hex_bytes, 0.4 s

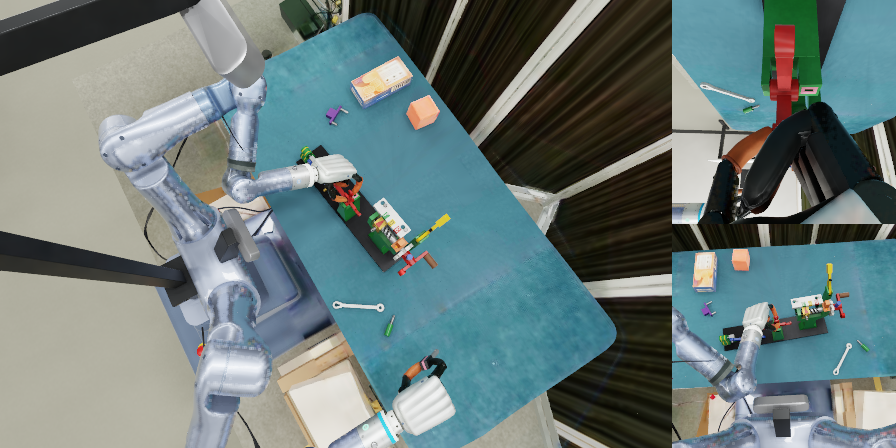R 196 775 -123, 5 56 83, 78 -54 32, 17, tips -34 96 110, -58 112 138, -43 77 79, -57 76 66, -73 78 56. L 36 876 290, 46 65 -61, 80 0 61, 20, tips 12 96 117, 35 119 140, 30 83 80, 44 81 69, 59 84 56. Camera 1051, 0 97 24, 100 0 0

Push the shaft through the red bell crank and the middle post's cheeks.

805803804801800800FFF80080080080080080080080080080080080080080080083D805832800800800FFF800800800800800800800800800800800800800800800
